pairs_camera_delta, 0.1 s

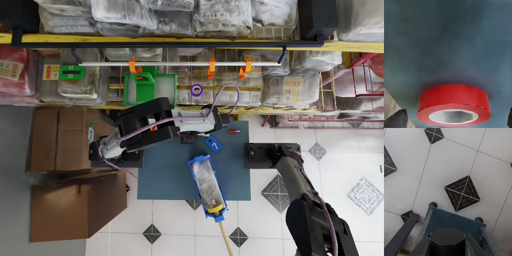R 161 510 611, 11 38 92, -95 33 -2, 22. L -42 11 818, -44 13 89, 3 99 -13, 71. Camera 775, -2 -13 -99

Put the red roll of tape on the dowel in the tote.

R: position x=+0 y=+0 z=+0 rotation rx=-0.1 ry=+0.0 rz=+0.0 grip=-2 | L: position x=-4 y=-1 z=+3 rotation rx=-0.1 ry=-0.2 rz=-0.2 grip=+1
